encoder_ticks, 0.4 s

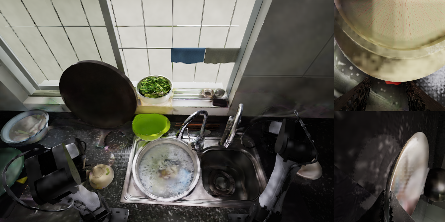R joints -22 129 81 -46 53 11, 302 -577 20, -35 -73 -59, -34 -48 81, 6. L joints 35 90 40 -37 -24 -83, 153 496 15, -20 35 -91, 88 47 -1, 51. Camera -110 24 832, 67 4 -74, 4 -100 -2
1801,3520,2968,1528,2656,2177,6,2442,3077,2498,1628,1774,1099,51

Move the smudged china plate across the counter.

1804,3522,2982,1516,2628,2169,0,2443,3090,2492,1654,1777,1112,50
